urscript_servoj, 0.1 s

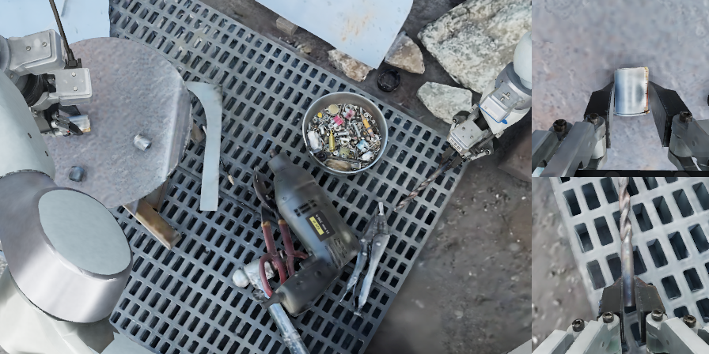R joints -42 51 -11 57 -15 20 -66, 365 -261 12, -11 48 -87, 98 21 0, 10. L joints 147 68 -66 -32 -55 -24 73, 639 271 316, -8 -22 -97, -94 34 0, 27. Camera 167 228 1373, 24 -14 -96, -50 -87 0
servoj([-0.7345, 0.8880, -0.1841, 0.9933, -0.2697, 0.3536, -1.1512]) # right
rq_move(230) # right
servoj([2.5728, 1.1932, -1.1435, -0.5588, -0.9600, -0.4170, 1.2698]) # left
rq_move(187) # left

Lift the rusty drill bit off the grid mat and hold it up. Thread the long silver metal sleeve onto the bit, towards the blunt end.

rq_move(255) # right
servoj([2.5668, 1.1902, -1.1413, -0.5689, -0.9590, -0.4145, 1.2665]) # left
rq_move(255) # left
